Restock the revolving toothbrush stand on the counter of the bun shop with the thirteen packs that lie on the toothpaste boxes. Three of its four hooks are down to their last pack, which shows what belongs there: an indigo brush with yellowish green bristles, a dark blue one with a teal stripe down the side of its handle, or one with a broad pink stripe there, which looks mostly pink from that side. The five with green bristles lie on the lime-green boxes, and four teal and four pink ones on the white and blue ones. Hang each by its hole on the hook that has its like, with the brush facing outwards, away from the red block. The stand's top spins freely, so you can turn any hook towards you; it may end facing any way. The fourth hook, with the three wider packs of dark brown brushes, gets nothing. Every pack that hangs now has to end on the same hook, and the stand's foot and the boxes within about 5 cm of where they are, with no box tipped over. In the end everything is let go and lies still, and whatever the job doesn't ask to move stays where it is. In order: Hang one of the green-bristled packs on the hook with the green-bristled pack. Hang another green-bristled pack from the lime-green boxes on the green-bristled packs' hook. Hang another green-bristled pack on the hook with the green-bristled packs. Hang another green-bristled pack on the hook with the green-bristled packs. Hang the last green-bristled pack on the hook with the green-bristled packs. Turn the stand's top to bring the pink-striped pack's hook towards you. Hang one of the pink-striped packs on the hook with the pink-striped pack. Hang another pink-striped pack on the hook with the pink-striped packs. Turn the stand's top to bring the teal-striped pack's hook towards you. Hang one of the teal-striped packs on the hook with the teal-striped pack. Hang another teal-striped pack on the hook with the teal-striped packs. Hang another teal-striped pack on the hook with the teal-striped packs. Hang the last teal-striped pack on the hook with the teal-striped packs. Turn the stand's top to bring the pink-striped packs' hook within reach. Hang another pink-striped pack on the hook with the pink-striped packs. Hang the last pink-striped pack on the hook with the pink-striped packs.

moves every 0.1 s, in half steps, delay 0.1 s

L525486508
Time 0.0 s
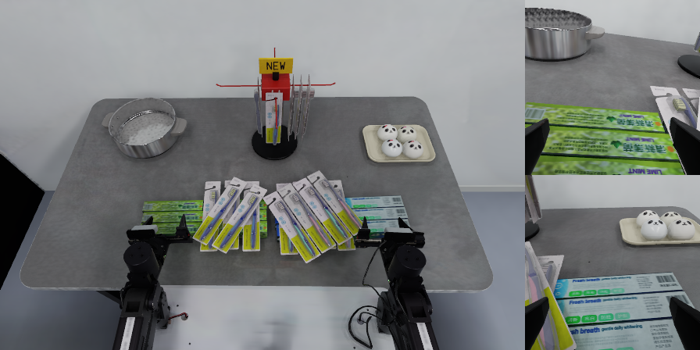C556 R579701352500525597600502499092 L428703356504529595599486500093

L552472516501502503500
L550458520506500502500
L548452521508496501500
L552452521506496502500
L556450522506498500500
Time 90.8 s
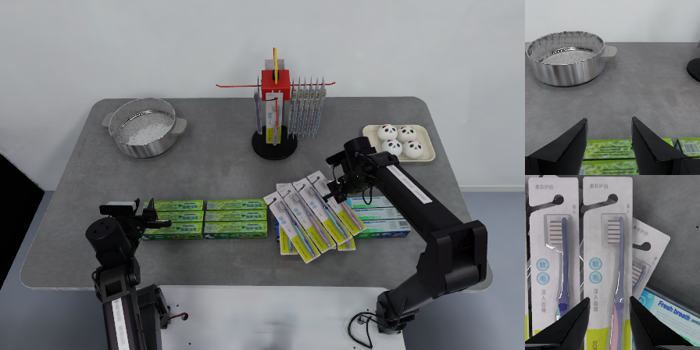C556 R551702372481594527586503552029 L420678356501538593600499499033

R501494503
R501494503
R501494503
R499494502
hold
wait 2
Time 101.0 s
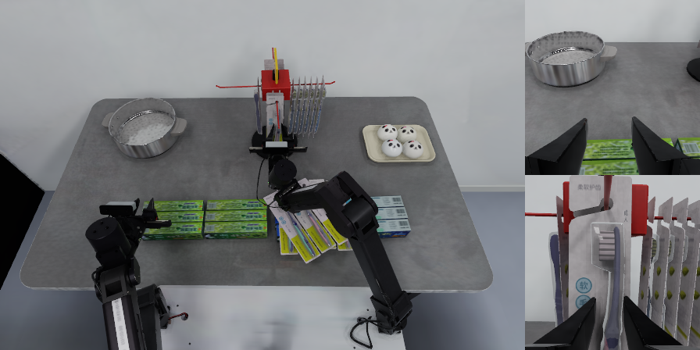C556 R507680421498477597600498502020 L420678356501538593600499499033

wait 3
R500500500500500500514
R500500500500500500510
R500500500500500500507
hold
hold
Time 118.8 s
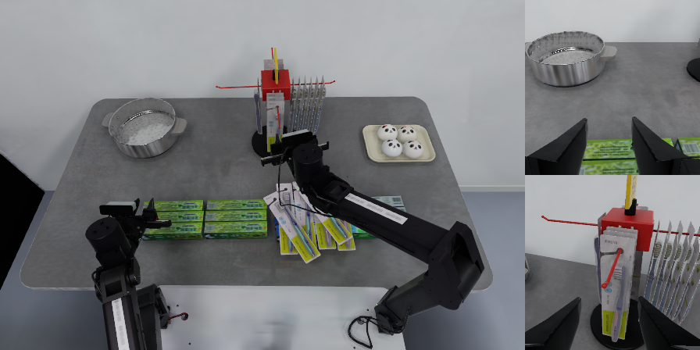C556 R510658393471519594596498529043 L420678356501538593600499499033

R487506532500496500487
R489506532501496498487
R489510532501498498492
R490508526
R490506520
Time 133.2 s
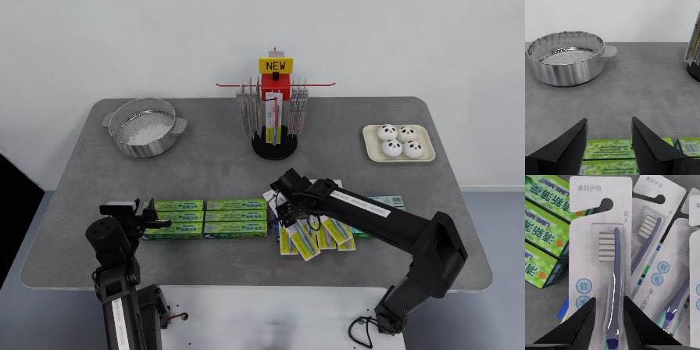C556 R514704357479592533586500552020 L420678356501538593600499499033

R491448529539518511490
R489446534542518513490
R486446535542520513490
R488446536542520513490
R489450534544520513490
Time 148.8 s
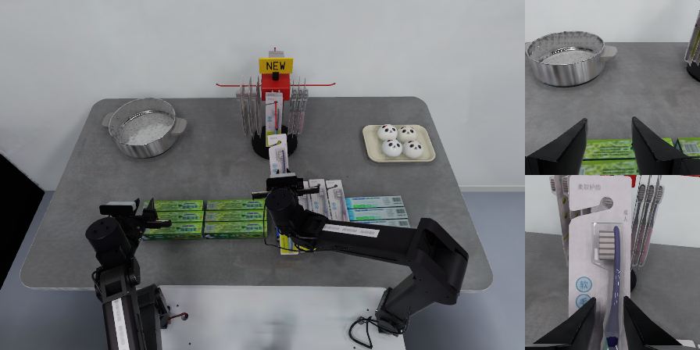C556 R509678377493521597600494508020 L420678356501538593600499499033

R493484519511506504490
R493488519509504504490
R493490517509504504490
R496490516509504504490
R496490516507504503490
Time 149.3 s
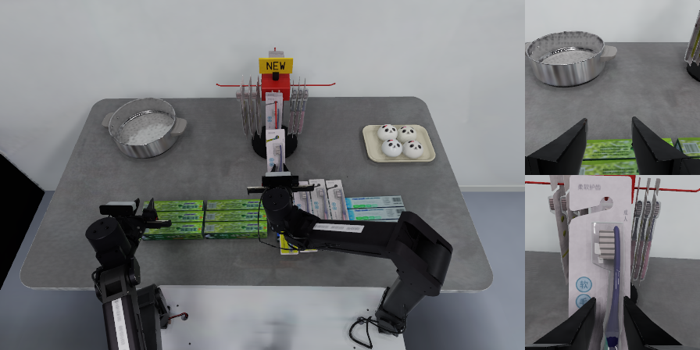C556 R507677380496513599600496504020 L420678356501538593600499499033

R496490516507504503490
R496490511506504502490
R498492506
R499492502
R500494500
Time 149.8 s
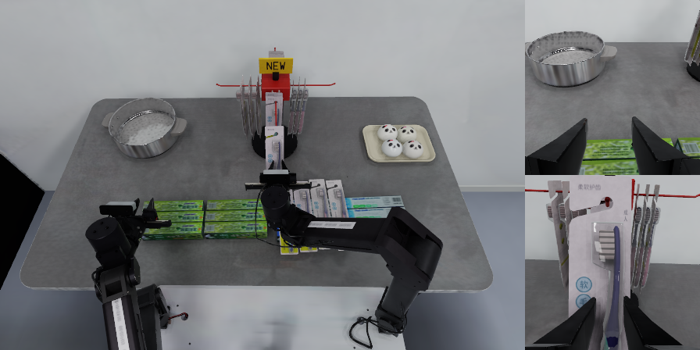C556 R506676383498510599600497502020 L420678356501538593600499499033

R500494500
R500494500
R500496500
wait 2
R500500511
R499502523
R498504527
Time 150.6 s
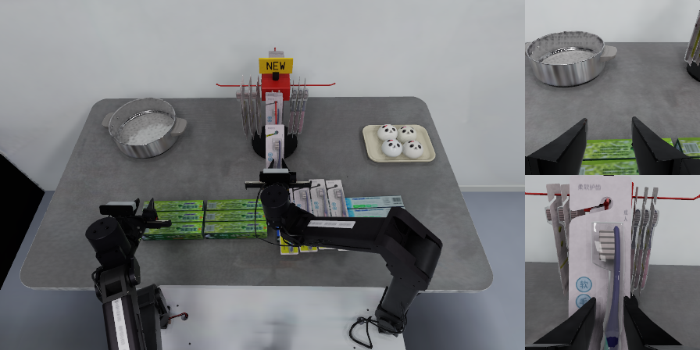C556 R506676384499509600600497501020 L420678356501538593600499499033

R498506527
R496510531
R497514535
R497512546
R496504554
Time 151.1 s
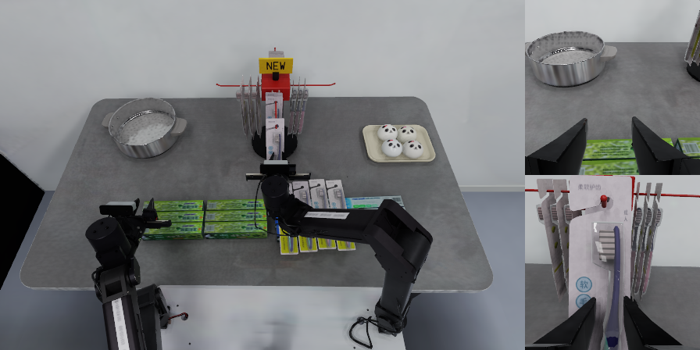C556 R507678392500510600600497501020 L420678356501538593600499499033

R496502559
R496504559
R496512552512496498490
R498516549524496499490
R496510542530496499490
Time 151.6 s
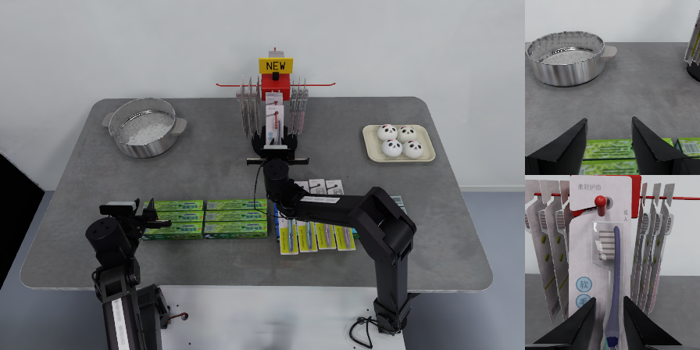C556 R507679405499505600600498501020 L420678356501538593600499499033

R499504536528498500490
R497502529522498498490
R498500516513498499490
R497500514511498500490
R496500516511498500490
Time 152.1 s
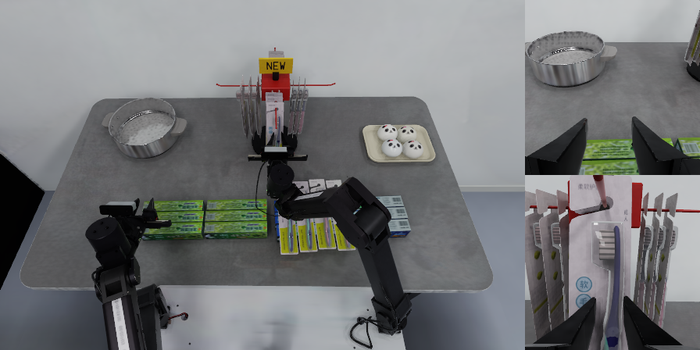C556 R507680412499487599600498500020 L420678356501538593600499499033

R498506516512498498490
R498506516510498497490
R498506516512498498490
R498506516512496498490
R498506510505496498490
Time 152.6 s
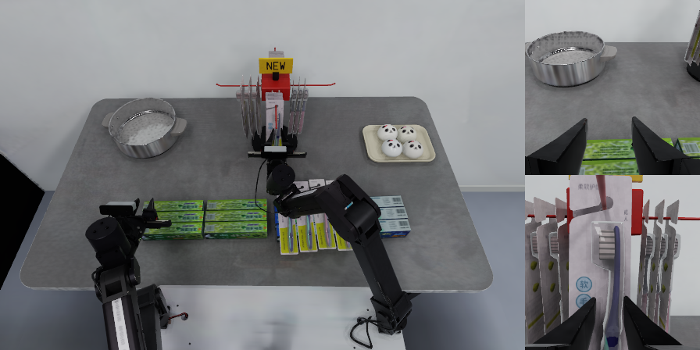C556 R507680416500478598600498500020 L420678356501538593600499499033

R497502503
R496502500
R496504500
R496504500
R496504500
R498504499
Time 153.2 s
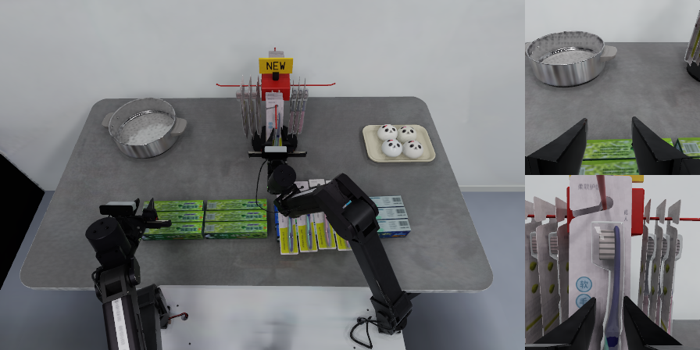C556 R506680417499477597600498501020 L420678356501538593600499499033

R498504499
hold
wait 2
R500500500500500500514
R500500500500500500510
R500500500500500500507
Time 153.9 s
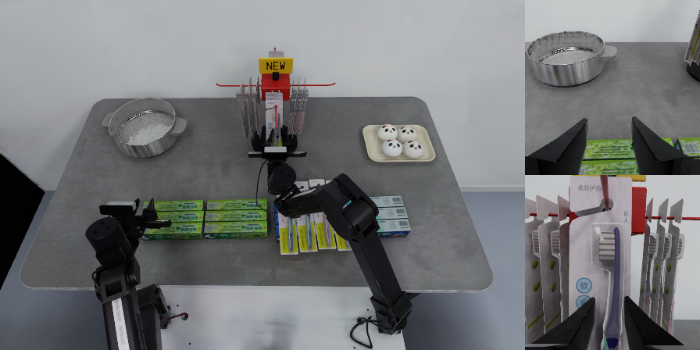C556 R506681417498477597600497502026 L420678356501538593600499499033

hold
hold
hold
R501502470496500500500
R502504441489500500500
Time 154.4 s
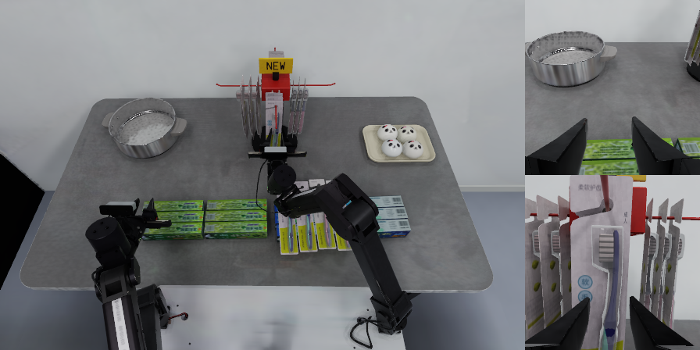C556 R506681416497478597600497502030 L420678356501538593600499499033

R499496448491502501500
R501498470480500503500
R509508484465502501500
R507510483456502502500
R503518482455500499500
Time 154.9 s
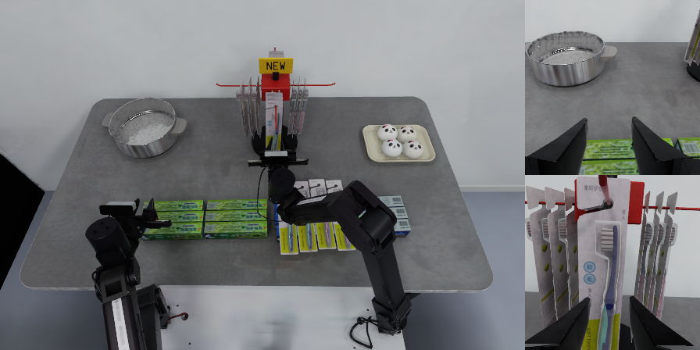C556 R506681407497494600600496503030 L420678356501538593600499499033

R506524481453500499500
R506522479453500499500
R505520472454500501500
R506520468454500501500
R509522461454500501500
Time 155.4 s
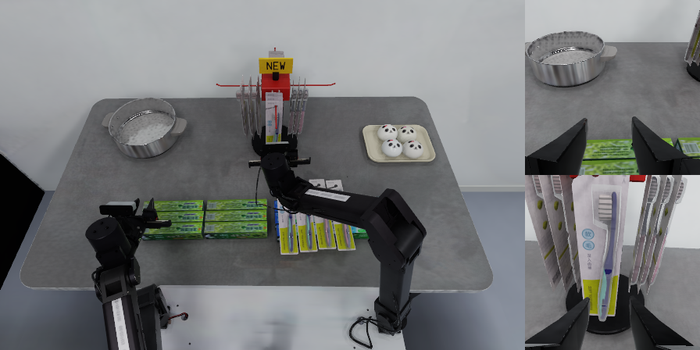C556 R507684403496530595600497505030 L420678356501538593600499499033

R510522454454500501500
R511524446455500499500
R513526441455500499500
R516526433455500499500
R516526429454500501500
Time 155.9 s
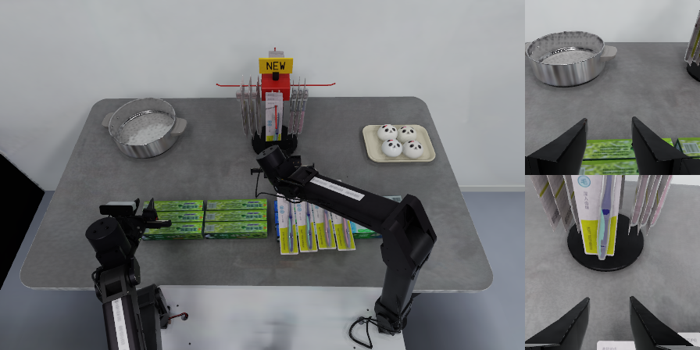C556 R509689392496562578600498507030 L420678356501538593600499499033

R515524424459500501500
R516524422461502500500
R511516444472502500500
R511514444474502500500
R512514442476502501500
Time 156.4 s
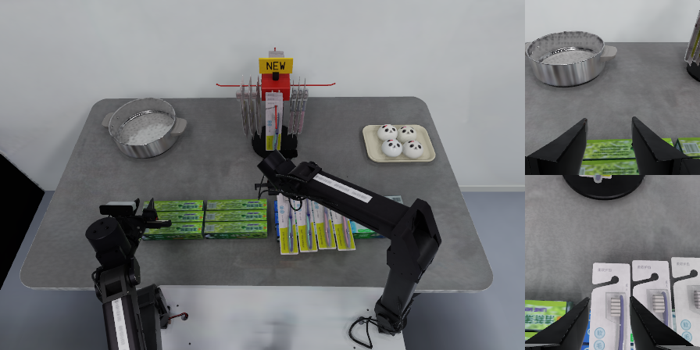C556 R512696376496583555600500508030 L420678356501538593600499499033

R513514441476502501500
R509508461485502500500
R508512475489502500500
R506516481491500501500
R506518481491500501500
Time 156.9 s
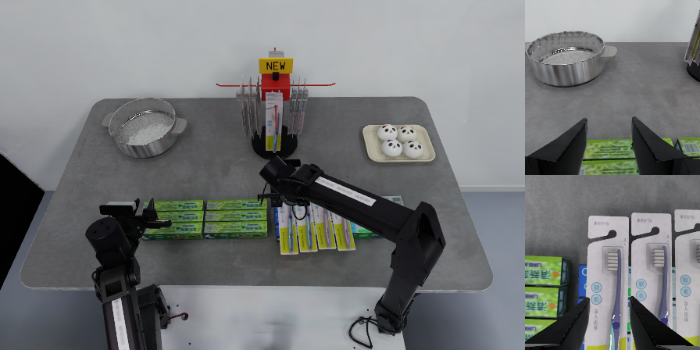C556 R514700365496591542600501508030 L420678356501538593600499499033

R506512485
R504506489496502500500
R501504492
R501506492497502501500
R504508491496502500500
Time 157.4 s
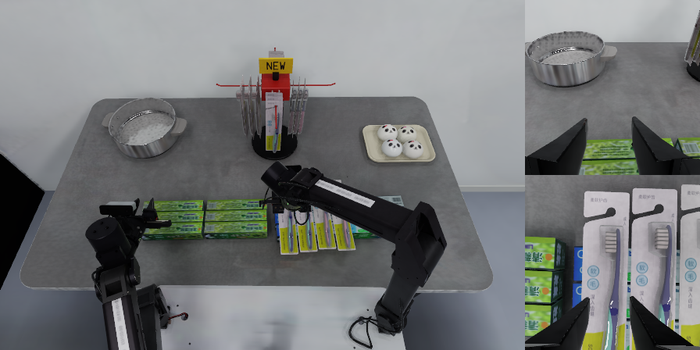C556 R515704362495593536600502508030 L420678356501538593600499499033

R503506493
R504504495
hold
R499494504
R499494504
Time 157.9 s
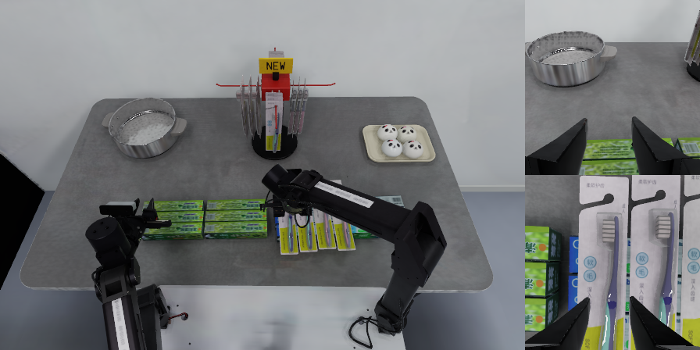C556 R515706360496594534600502508030 L420678356501538593600499499033

R499494502
R501494503
R501496503
R501498503
hold
hold
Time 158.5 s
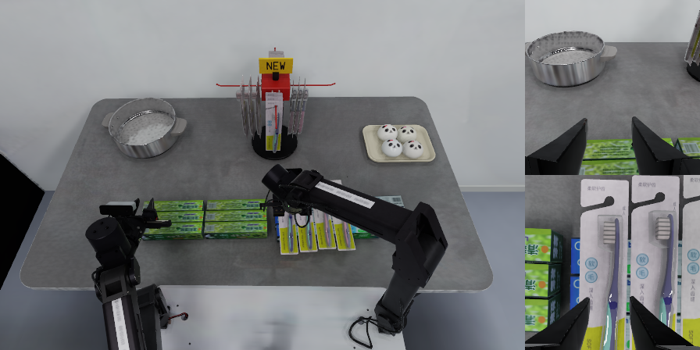C556 R515705360495594535600502507030 L420678356501538593600499499033

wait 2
R500516506
R499530513
R499538514
R500530511
R499522508
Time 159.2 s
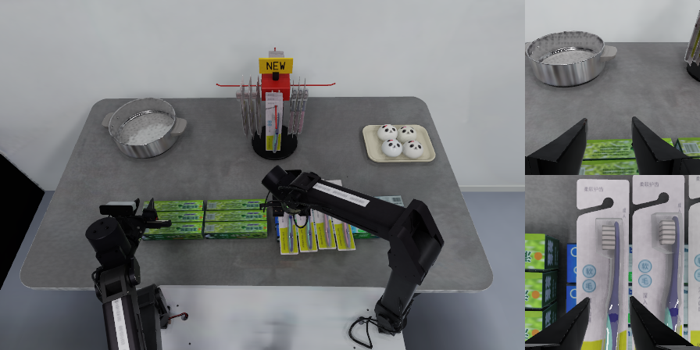C556 R515709362496593535600502506030 L420678356501538593600499499033

R499520508
R500522506
R500520506
R500520504
R500520504
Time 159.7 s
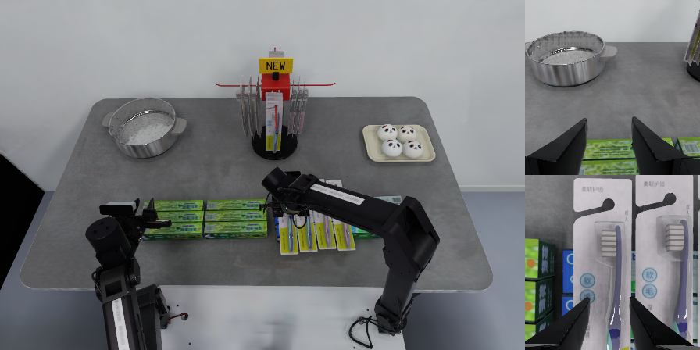C556 R515713364496593536600502506030 L420678356501538593600499499033

R500516504
R499510502
R500506500
R501506498496500500470
R501506498496500500470
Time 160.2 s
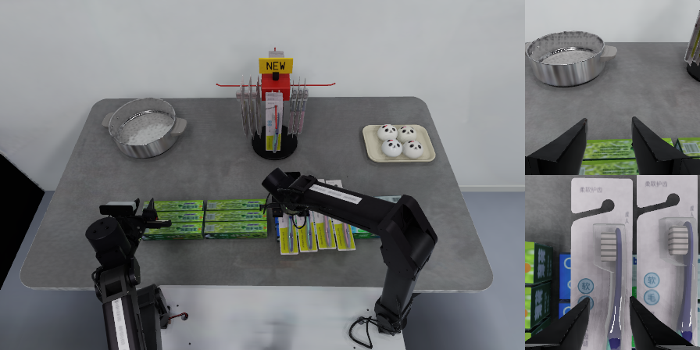C556 R515715365496593536600502506025 L420678356501538593600499499033

R501506498496498500480
R501504498498498499480
R501502498498500499480
hold
hold
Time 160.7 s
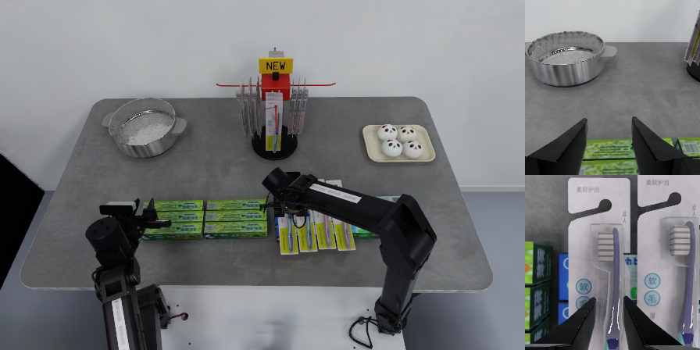C556 R515715365495594535600502507020 L420678356501538593600499499033

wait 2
R499468502506500500490
R496436505515500500490
R492428514532502502490
R491440522542504502490
R492452525547504501490
R489450528551504503490
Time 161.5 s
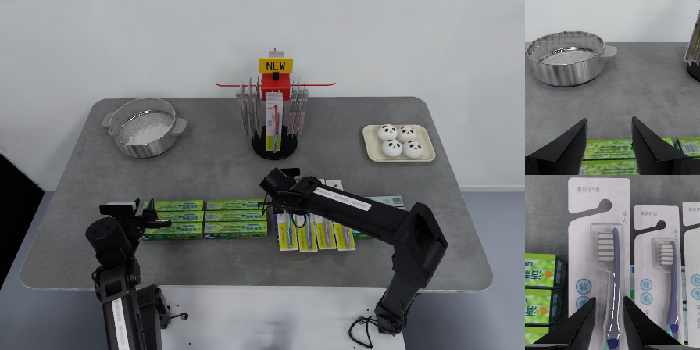C556 R514705366496586550600501508020 L420678356501538593600499499033

R488444530552506504490
R487444532552506504490
R488442530551506503490
R489442528550504505490
R489440528552504506490
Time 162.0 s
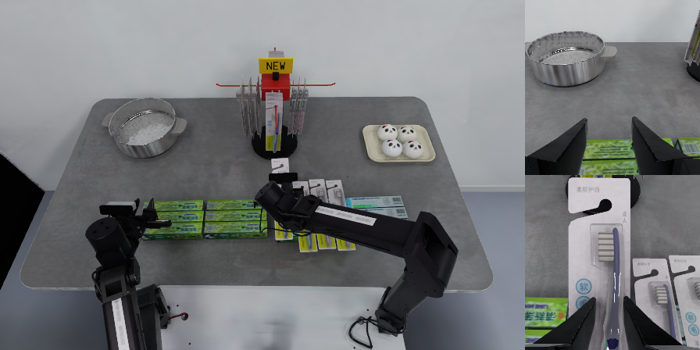C556 R511696371497563578600498506020 L420678356501538593600499499033

R490438526552504506490
R488436525552504506490
R489434523552504506490
R489436522552504506490
R488438519550504505490
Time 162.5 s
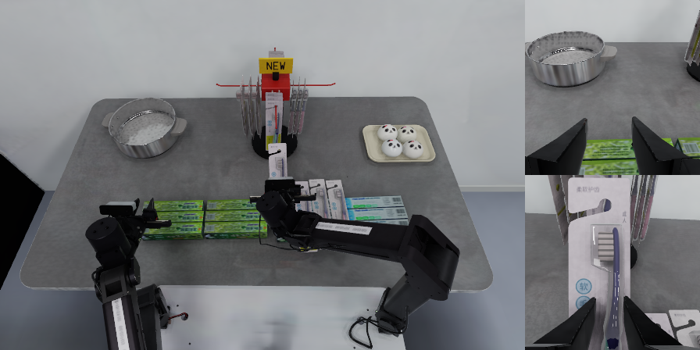C556 R509686376497530595600497504020 L420678356501538593600499499033

R491450522536504506490
R495460524524504505490
R499474523516502504490
R501480520512502503490
R498482516511500504490
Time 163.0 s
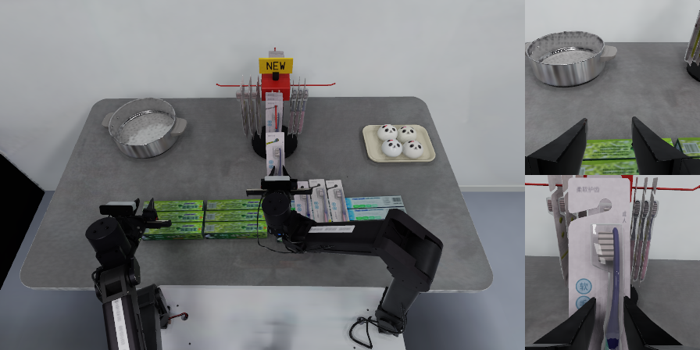C556 R507679381498509600600497502020 L420678356501538593600499499033

R496484516509500504490
R496484516509500504490
R499484514509500504490
R499486508507500505490
R499488502505500504490
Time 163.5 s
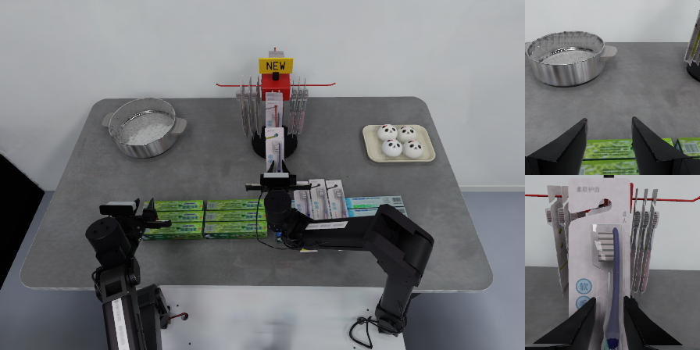C556 R507678384498504600600497502020 L420678356501538593600499499033

R498490499
R500492500
R500494500
R500494500
R500494500
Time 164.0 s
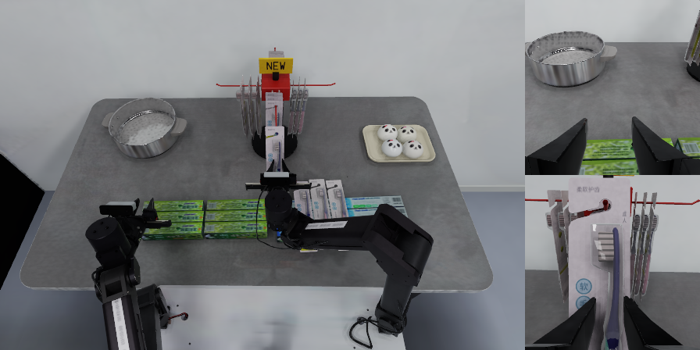C556 R507677384499503600600498502020 L420678356501538593600499499033

hold
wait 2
R500500511
R497500523
R497502529
R498504527
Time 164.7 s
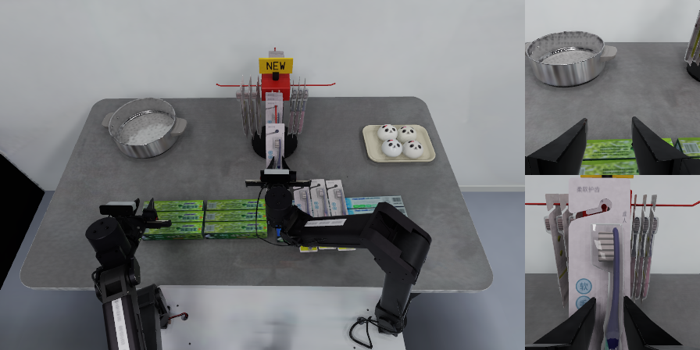C556 R506676387499502600600499501020 L420678356501538593600499499033

R499510530
R499514534
R498512542
R497506546
R498502549
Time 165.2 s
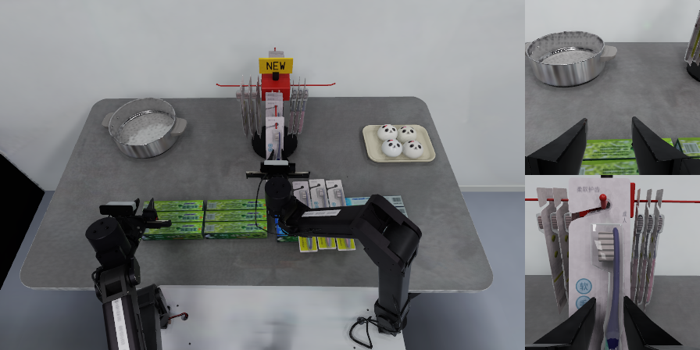C556 R506678395499502600600499501020 L420678356501538593600499499033

R498504549
R499508547510498497490
R499512540520498497490
R498510532524498499490
R500502517517500500490
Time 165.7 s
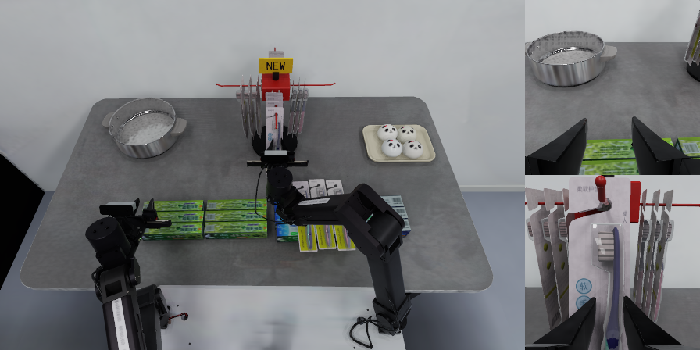C556 R506679406498494600600499502020 L420678356501538593600499499033

R500500515513500499490
R500500517513500499490
R500502517513500499490
R500502515513500499490
R499502514513498501490
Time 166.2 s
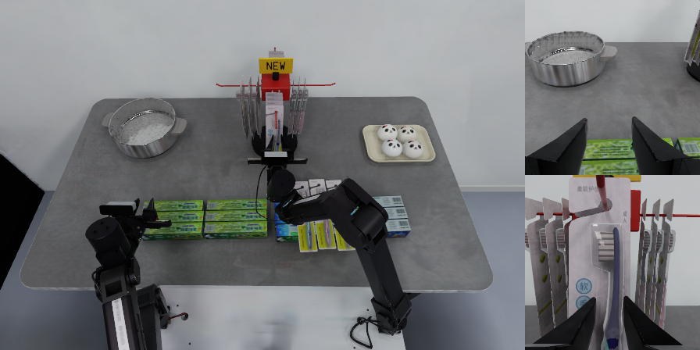C556 R506680410499483598600499501020 L420678356501538593600499499033

R500504517511498500490
R499504513509500499490
R498502506
R497502501
R497504501
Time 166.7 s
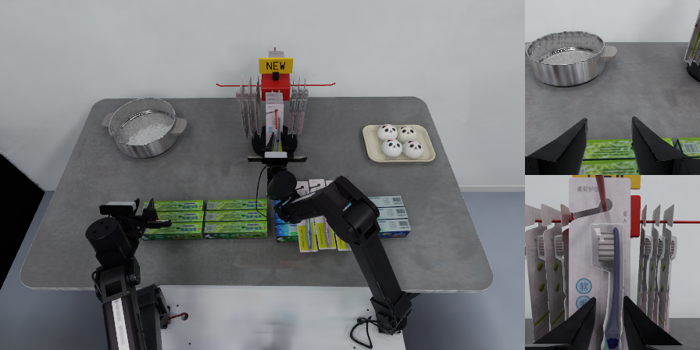C556 R506680412499475597600499501020 L420678356501538593600499499033

R497506501
R497506501
R499506502
R499504502
hold
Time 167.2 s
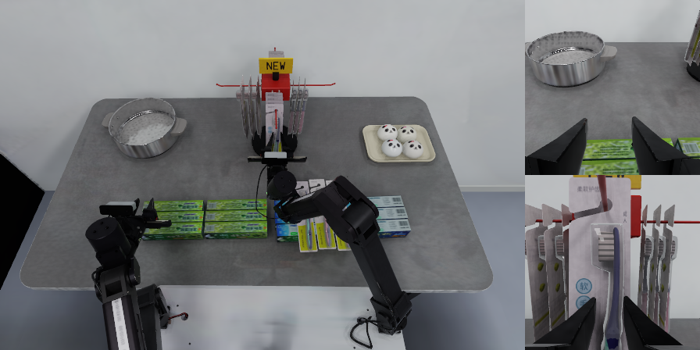C556 R506680412499475597600499501020 L420678356501538593600499499033

hold
hold
R500500500500500500514
R500500500500500500510
R500500500500500500507
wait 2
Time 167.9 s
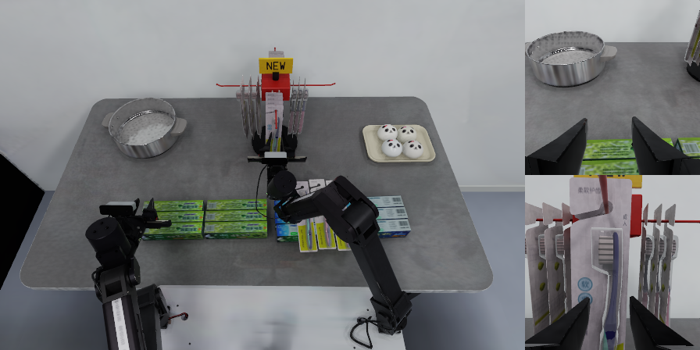C556 R506680413498476597600499501030 L420678356501538593600499499033

hold
R503504471496500500500
R507506440489498500500
R503496439491500501500
R510498452481500503500
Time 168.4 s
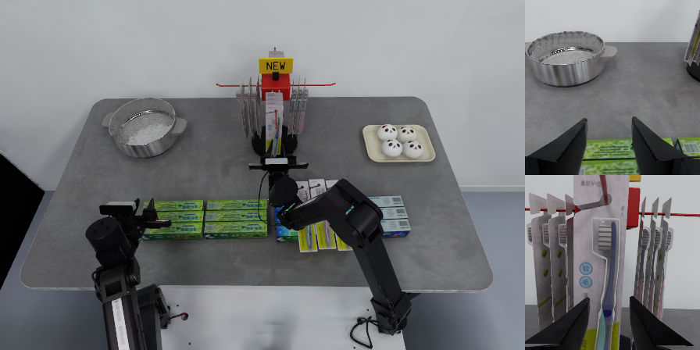C556 R507682406497480598600497502030 L420678356501538593600499499033

R523514459465500501500
R525520458456500502500
R522526455454500501500
R523532453455500499500
R525530454455500499500
